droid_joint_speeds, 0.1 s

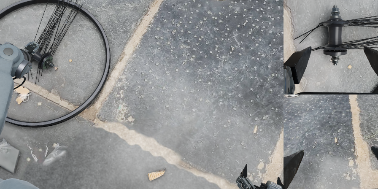R joints -92 68 22 116 21 -26 6, 420 -196 239, 81 16 -56, 16 -99 -4, 101. L joints 68 -49 -48 -66 -110 19 -48, 380 694 121, 35 29 -89, 93 -2 36, 79. Camera 124 53 1333, 27 17 -95, 52 -85 0

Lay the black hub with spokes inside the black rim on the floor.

[0.00, 0.00, 0.00, 0.00, 0.00, 0.00, 0.00, 0.00, 0.02, 0.01, -0.04, -0.06, -0.01, 0.01, -0.03, 0.21]
